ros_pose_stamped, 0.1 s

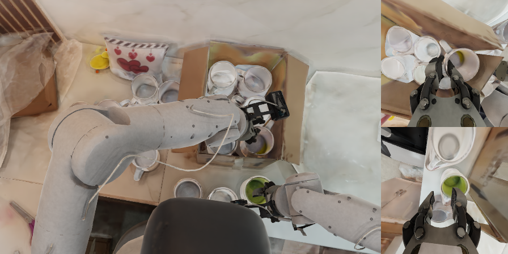R 227 -172 136, -7 20 -98, 94 34 1, 40. L 420 -119 179, 20 -45 -87, -90 -44 2, 7. Camera 180 18 1228, 20 3 -98, 17 -99 0
right_pose: {position: {x: 0.2272, y: -0.1724, z: 0.1362}, orientation: {x: -0.572, y: -0.814, z: -0.064, w: 0.085}}
right_gripper: {position: 0.0405}
left_pose: {position: {x: 0.4195, y: -0.1185, z: 0.1788}, orientation: {x: 0.822, y: -0.507, z: 0.212, w: 0.146}}
left_gripper: {position: 0.0066}

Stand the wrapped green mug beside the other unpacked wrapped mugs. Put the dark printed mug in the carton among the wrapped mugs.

right_pose: {position: {x: 0.2271, y: -0.1724, z: 0.1363}, orientation: {x: -0.571, y: -0.814, z: -0.064, w: 0.085}}
right_gripper: {position: 0.0417}
left_pose: {position: {x: 0.4196, y: -0.1180, z: 0.1721}, orientation: {x: 0.822, y: -0.509, z: 0.212, w: 0.143}}
left_gripper: {position: 0.0000}
